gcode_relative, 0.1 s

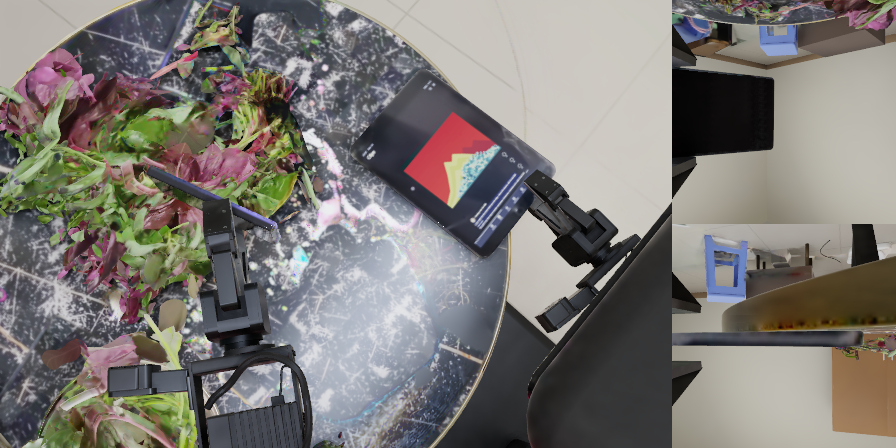R 177 -284 4, 100 -10 -1, 1 0 100, 37. L 392 55 247, 80 -60 0, 0 0 100, 67. Camera 200 96 898, 16 -17 -97, -73 -68 0

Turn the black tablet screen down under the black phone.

T1 G91 G1 X1.7 Y-0.1 Z-0.5 A0.0 B0.0 C0.0 S36.4
T2 G91 G1 X0.0 Y0.0 Z0.0 A0.0 B0.0 C0.0 S25.9
